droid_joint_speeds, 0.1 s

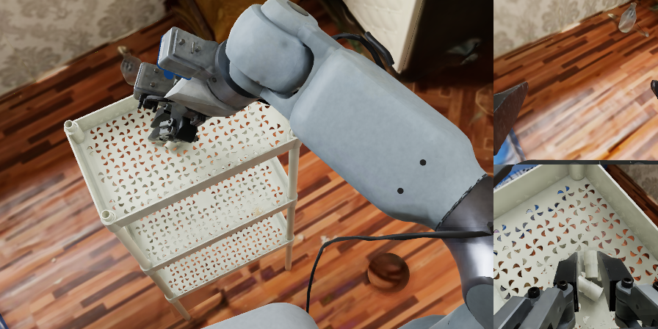R joints -66 -79 54 94 128 -36 -53, 425 28 826, 25 52 -82, 90 -43 1, 19. L joints 40 -46 -31 -70 -14 36 48, 658 450 382, 74 -32 -59, -37 -93 3, 101. Camera -2 -5 1658, 37 -8 -92, -32 -95 -5

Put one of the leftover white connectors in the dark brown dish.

[0.02, -0.08, -0.10, -0.02, 0.01, 0.06, -0.12, 0.82, 0.00, 0.00, 0.00, 0.00, 0.00, 0.00, 0.00, 0.00]
